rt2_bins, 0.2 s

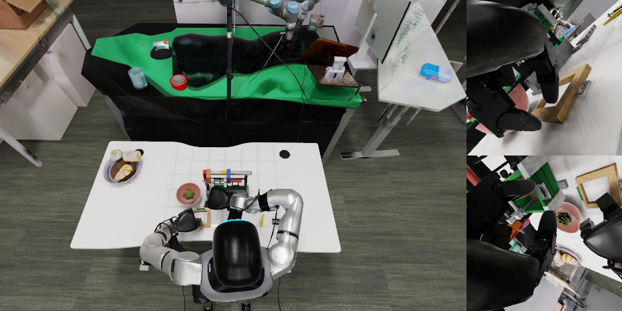R 275 51 171, 29 -1 -96, 8 100 2, 31, tips -9 67 128, 0 108 126, -44 50 62. L 274 181 17, 50 0 -87, 1 100 0, 25, tips -15 -70 126, -14 -105 125, -52 -47 58. Camera -146 11 1138, 57 -3 -82, -7 -100 -1

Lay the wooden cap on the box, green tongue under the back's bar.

0 128 128 128 128 128 128 159 128 128 128 128 128 128 128 128 128 131 127 124 128 128 128 182 128 128 128 128 128 128 128 128 128
